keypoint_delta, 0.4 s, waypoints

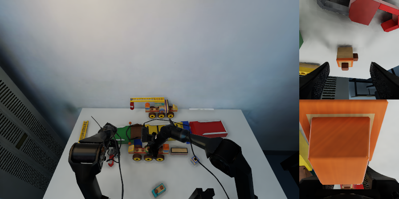R -15 807 388, -43 90 -1, -2 -2 -100, 40. L -304 821 366, -48 86 -18, 33 -2 -94, 72. Camera 872, -1 72 70, 100 1 0

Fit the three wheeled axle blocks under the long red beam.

R506475500499498498499499507 L487529497502501498498499506
